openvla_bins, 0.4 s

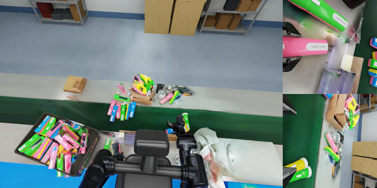R 280 229 1327, -7 -34 94, 100 -7 5, 107. L -193 508 1303, -12 9 99, 98 -16 13, 43. Camera 1388, 2 -57 -82

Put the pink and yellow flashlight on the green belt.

128 128 128 128 128 128 255 129 118 115 127 127 129 0
